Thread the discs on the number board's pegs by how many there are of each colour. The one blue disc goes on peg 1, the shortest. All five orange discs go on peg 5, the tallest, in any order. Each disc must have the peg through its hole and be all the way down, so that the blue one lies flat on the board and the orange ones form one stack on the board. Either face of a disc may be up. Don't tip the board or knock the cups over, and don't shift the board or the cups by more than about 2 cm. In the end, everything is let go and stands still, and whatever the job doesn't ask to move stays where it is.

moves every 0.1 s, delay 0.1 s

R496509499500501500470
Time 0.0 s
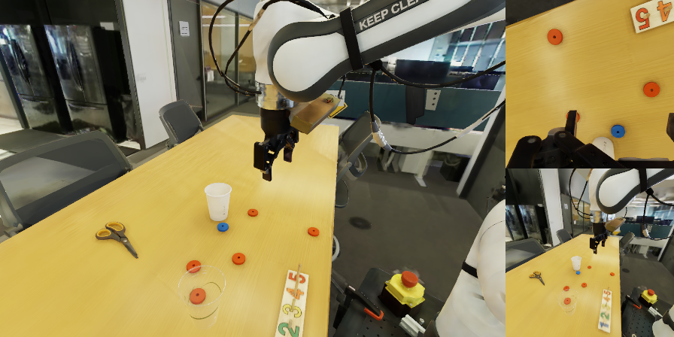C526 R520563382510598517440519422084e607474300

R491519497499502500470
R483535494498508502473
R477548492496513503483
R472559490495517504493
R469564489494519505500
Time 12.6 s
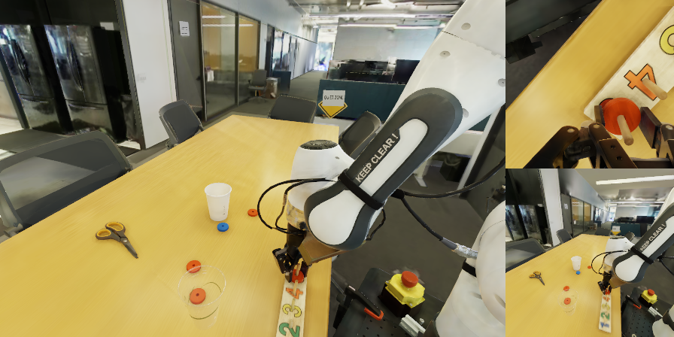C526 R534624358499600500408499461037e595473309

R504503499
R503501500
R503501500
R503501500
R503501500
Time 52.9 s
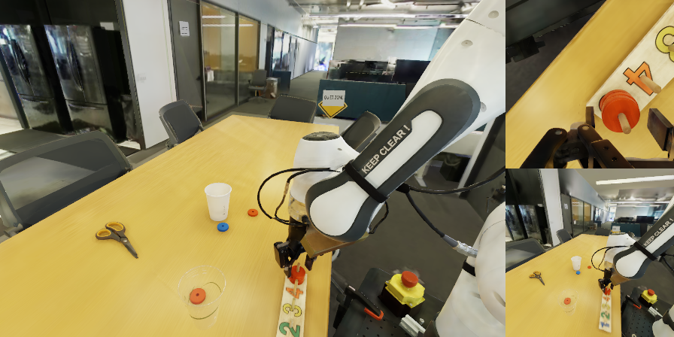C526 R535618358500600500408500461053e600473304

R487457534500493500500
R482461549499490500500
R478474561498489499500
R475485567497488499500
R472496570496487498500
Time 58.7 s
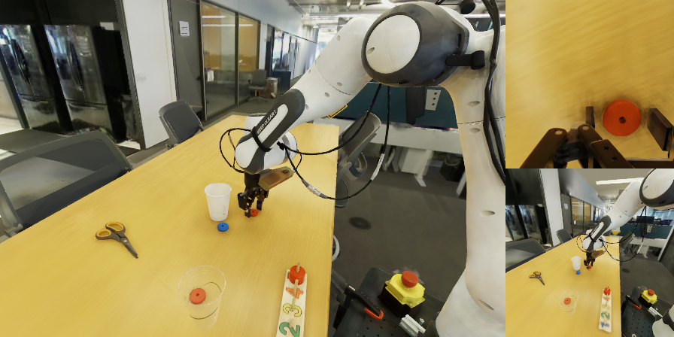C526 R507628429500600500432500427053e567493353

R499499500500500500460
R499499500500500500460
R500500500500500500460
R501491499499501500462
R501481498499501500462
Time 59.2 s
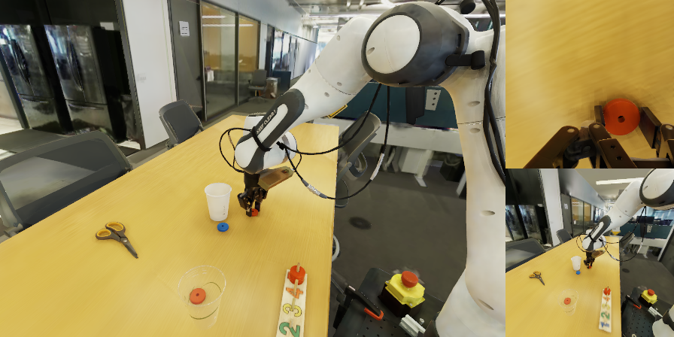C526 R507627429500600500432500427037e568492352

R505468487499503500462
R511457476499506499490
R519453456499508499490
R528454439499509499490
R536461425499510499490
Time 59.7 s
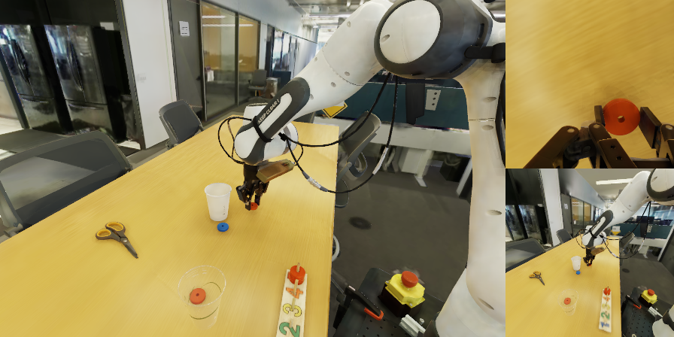C526 R507617425499600501427500432037e572487346

R541467418499511499490
R543472415499511499490
R544474416499511500490
R543475417500511500490
R542476418500511501490
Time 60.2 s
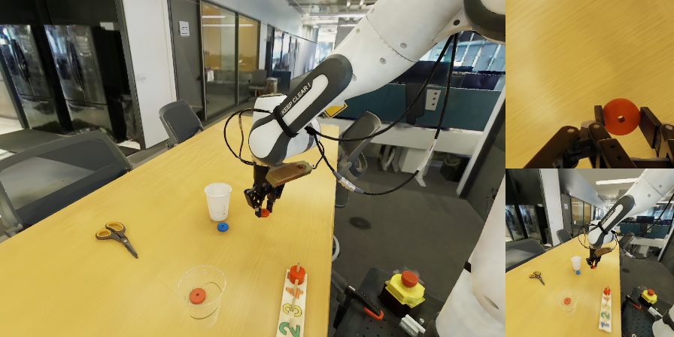C526 R517608399501600499418500442037e584477327

R542476419501511501490
R542476419501511501490
R542480422501511500490
R541483425501510500490
R537495434501509500490
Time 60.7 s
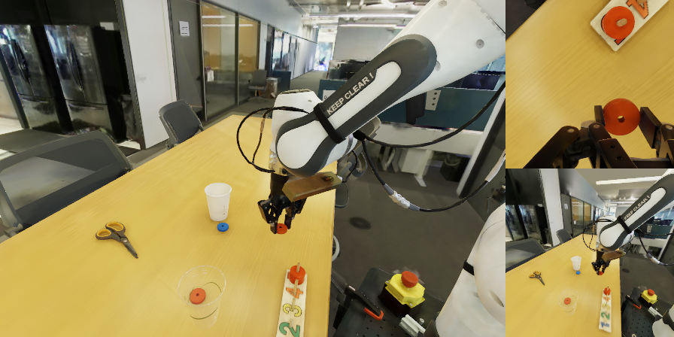C526 R526602373500600499411500454037e600473308

R534505443501508500490
R528515459501507500490
R522522472501505500490
R515522485502503501490
R510520491
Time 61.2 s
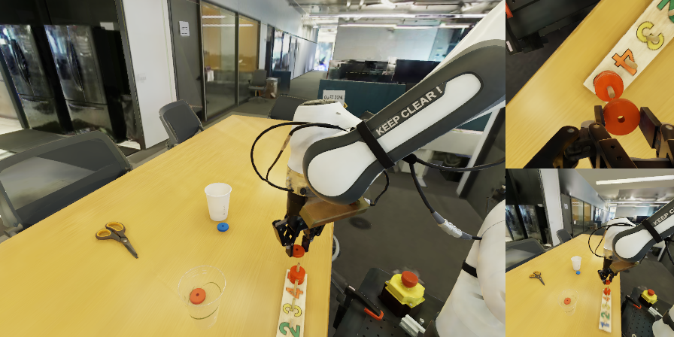C526 R534607359500600499408500461037e609474297

R506513494
R504508495
R503505496
R503504496
R503503496
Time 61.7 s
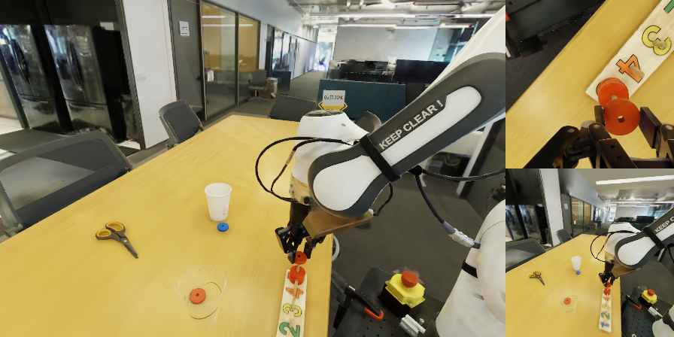C526 R534609359500600500408499461037e609474297

R503503496
R503503497
R503502498
R503500499
R502499500
R501498501
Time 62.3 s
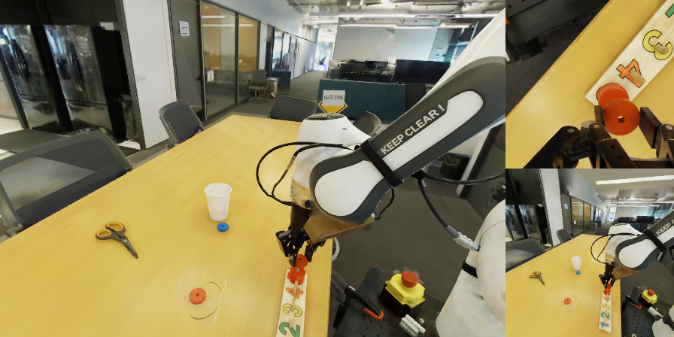C526 R535610357500600500408500461037e609474297

R501498501
R501498501
R501498501
R501499501
hold
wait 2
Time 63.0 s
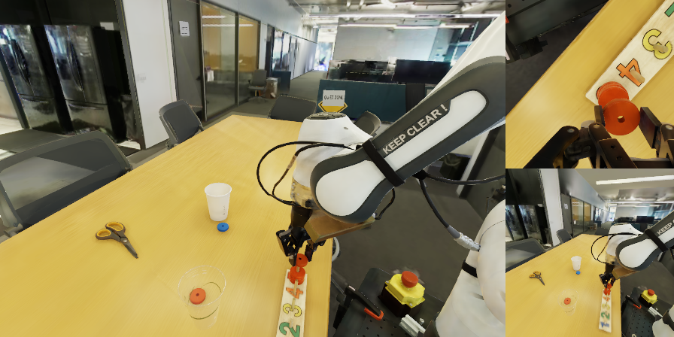C526 R535610358499600500408500461037e609474296

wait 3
R500502500
R501504500
R500504500
R500504501
R499504501
R499504501
R498504501
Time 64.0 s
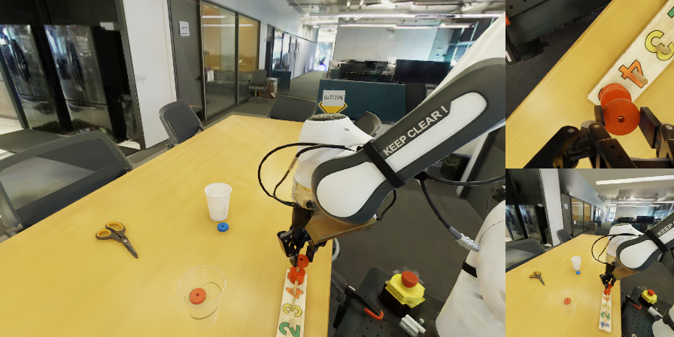C526 R536610357500600500408500462037e609474296

R498504501
R498504501
R498504501
R498504501
R499504501
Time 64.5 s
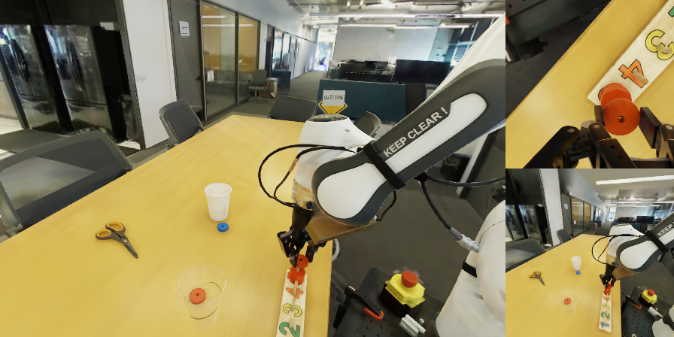C526 R535611358499600501408500462037e609474297

R499503501
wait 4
R499500501
R499501501
hold
R500502500
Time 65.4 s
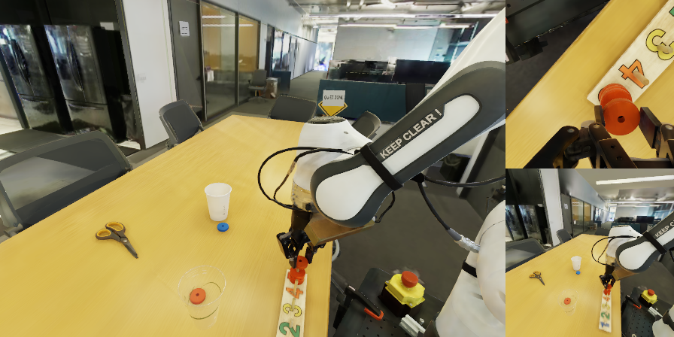C526 R535612358499600500408500462037e608474298

R500503500
R501503500
R501503500
R501503500
R501503500
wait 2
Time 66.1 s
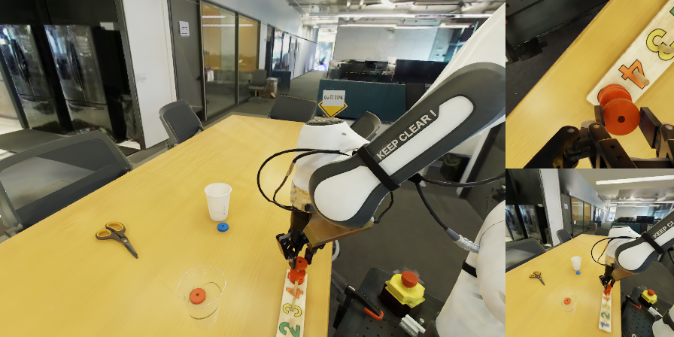C526 R535613358500600500408500462037e607474299

hold
R500498500
R500498500
R500498500
R500498500
R500498500
R500498500
R500502500
R500505500
R500508499
R501511499
R502514498
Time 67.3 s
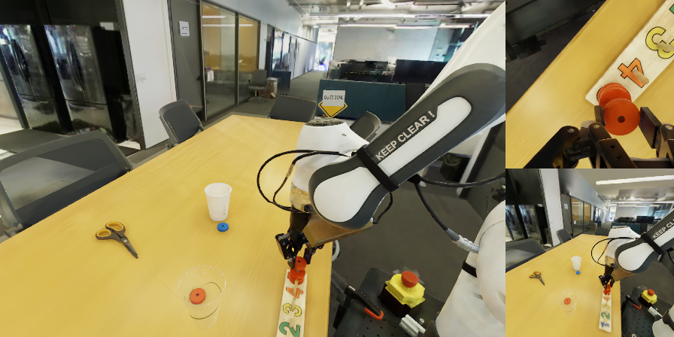C526 R534613358499600501408499461037e606474299

R502517498
R502515498
R502513498
R503510499
R503507499
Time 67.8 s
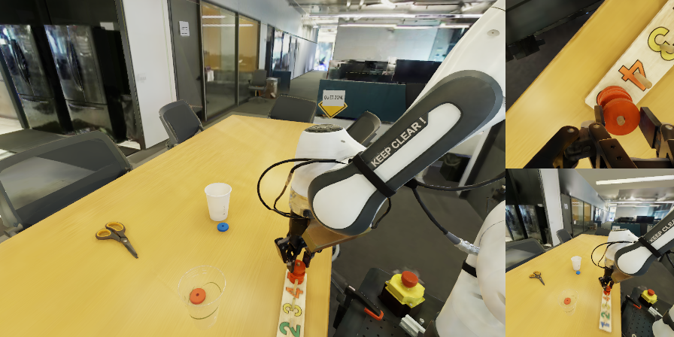C526 R534616358499600500408499461037e604473301

R503506499
R503506499
R502505499
R502504499
R501502500
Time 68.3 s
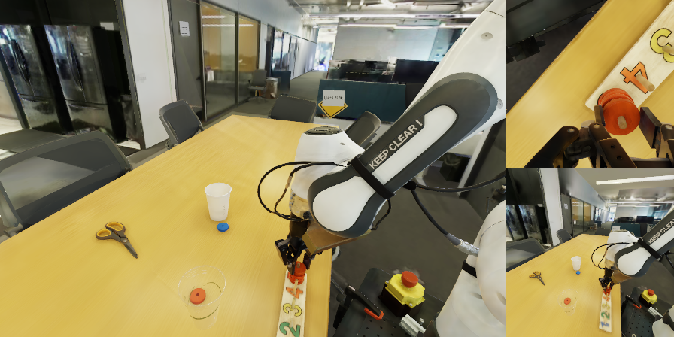C526 R535617358499600500408499461037e603473302

hold
hold
hold
hold
R500499500500501500517
R500499500500501500517
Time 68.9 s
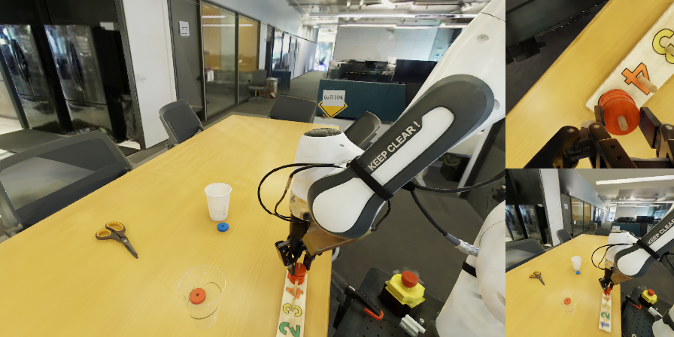C526 R535618358500600500408500461037e602473303

R500499500500501500517
R500499500500501500510
R499489500
R499480500
R490468499497500499500
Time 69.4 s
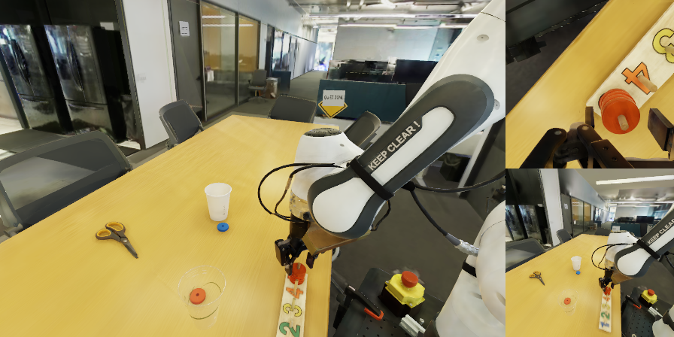C526 R535617358500600500408500461054e603473302

R482458498495500497500
R461461496491500496500
R444468493488501495500
R429482490484501494500
R419496487481501493500
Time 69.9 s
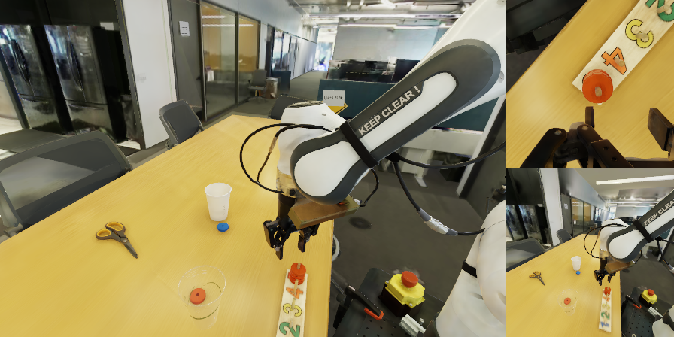C526 R524604359503600495408501461054e600474304

R414506488480501492500
R411511489479501492500
R410512489479502492500
R410511489478502492500
R414513487479502492500
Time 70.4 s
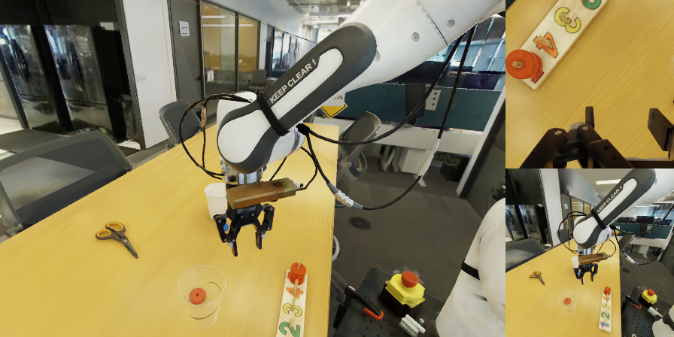C526 R497604357511596476408501461054e579477322

R418516485480501492500
R433524481482501493500
R446531476484501493500
R465534475487501494500
R479532475489501495500
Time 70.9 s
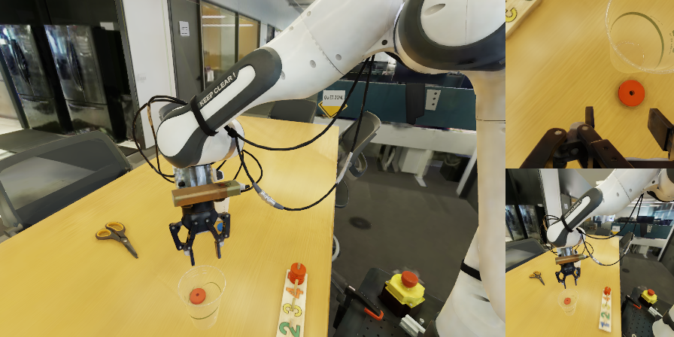C526 R476613353518590460408501460054e560488337

R488524478492501497500
R492516481494502498500
R493507485496502499500
R492501488497502500500
R491499490497502500500
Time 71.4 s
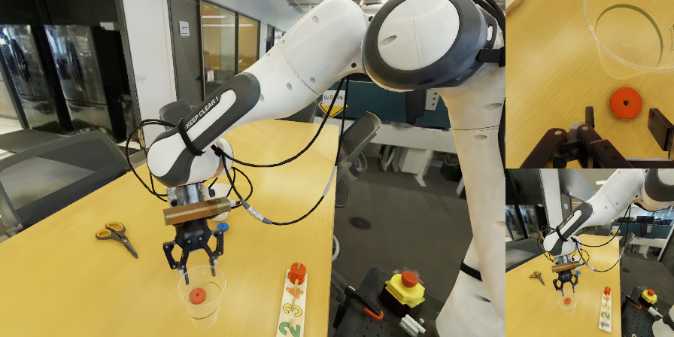C526 R476620350520588456408502460054e554494340

R491499490497502500500
R492499490497502500500
R492500490497502500500
R494500492
R496501496
hold
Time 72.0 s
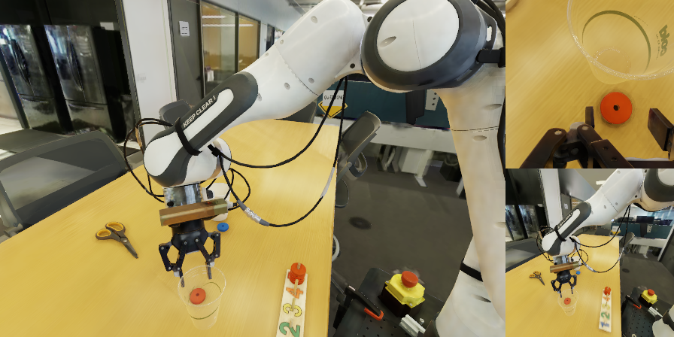C526 R473620347519587454408500462054e554494340

hold
R502500501
R502499500
hold
hold
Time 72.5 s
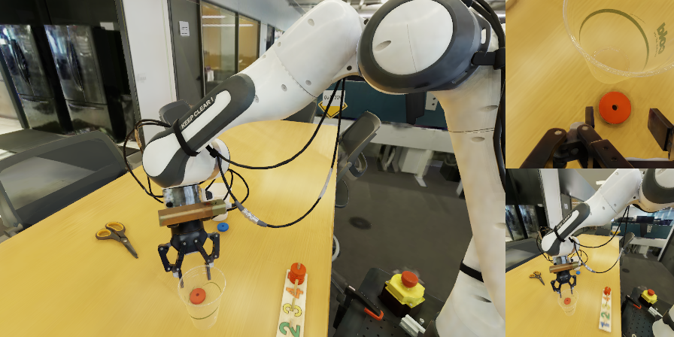C526 R473620348519586454407500462054e553495340

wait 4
R502505498
R503509496
R503513494
R504515493
R503515494
R503515495
R502514495
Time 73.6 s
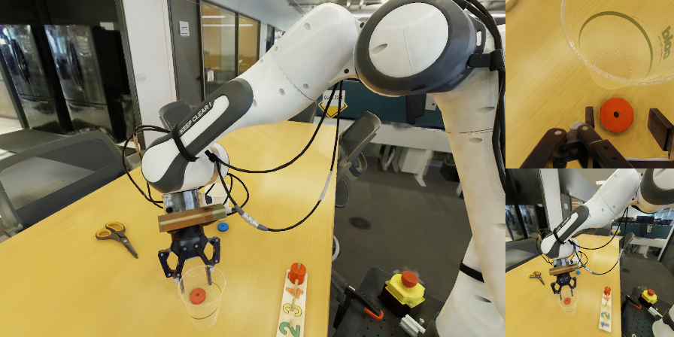C526 R474623345521586453408501461054e552496340

R502514495
R502513495
R502510497
R501508498
R500506499
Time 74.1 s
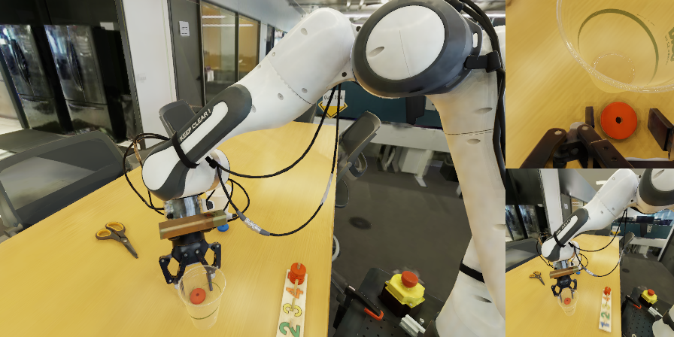C526 R475625344521586453408502462054e551496341

R500506499
R500506499
R500506499
R501504499
R501502499
hold
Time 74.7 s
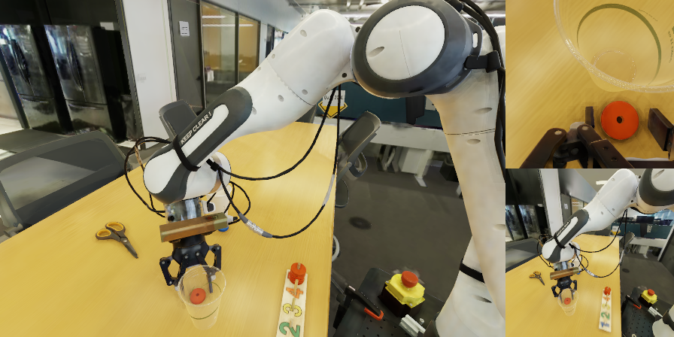C526 R475627344520586454407501462054e551496341

hold
R500498499
R500498499
R501498500
R501498500
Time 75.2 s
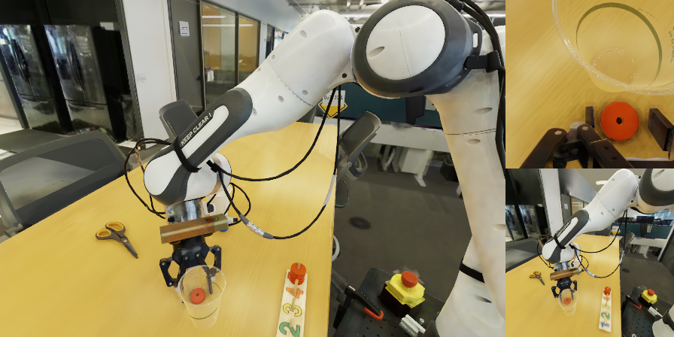C526 R475627344520586454408501462054e551496340

R501498501
R501498501
R501498501
R501498501
R502499500
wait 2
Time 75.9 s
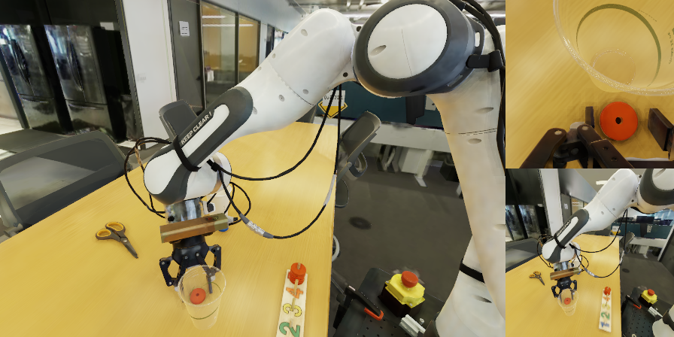C526 R475627344519587454408500462054e551496340

hold
R500500501500500500460
R499500500500500500460
R499500500500500500460
R499500500500500500460
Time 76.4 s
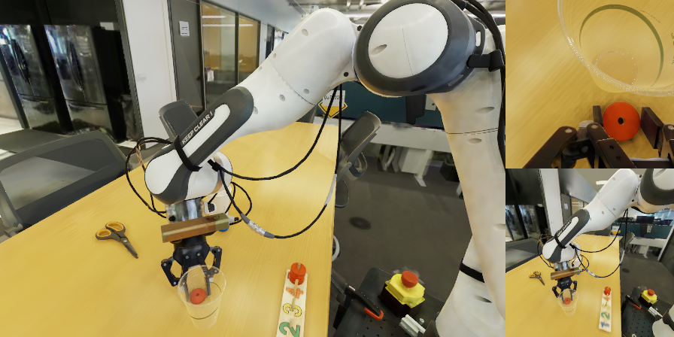C526 R475627344519587454408500462037e552495340

R498492504500500500463
R497484509500500500463
R505473516500500500463
R514464521
R527464520
